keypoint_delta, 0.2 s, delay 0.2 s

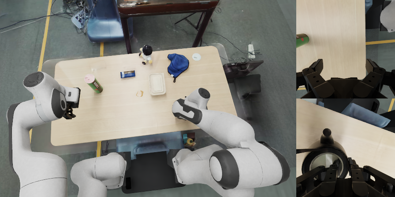R 210 1083 244, -25 96 -11, -89 -27 -37, 15. L -389 824 214, 0 100 -5, 3 -5 -100, 85. Camera 1175, 0 95 31, 100 0 0

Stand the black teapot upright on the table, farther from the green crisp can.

R503531500493496495519505504 L500500500
